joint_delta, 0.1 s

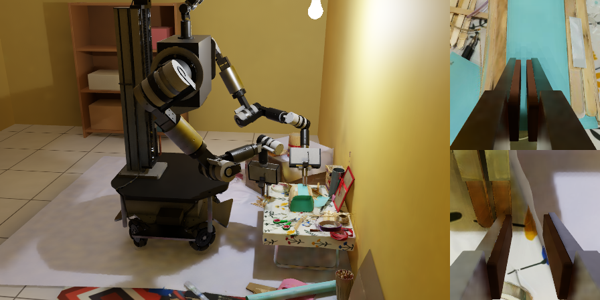R joints 125 -111 -131 -55 15 83 153, 421 64 15, 7 20 -98, -95 32 0, 19. L joints -119 -95 144 -71 -47 61 43, 599 9 103, 1 -64 -77, -100 -2 0, 3. Torso joints 203. Base. Camera 437 -1804 914, -10 93 -34, 99 11 0

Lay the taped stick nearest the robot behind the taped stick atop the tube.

R508488500522498491503501 L500500500500500500500499 B500500500
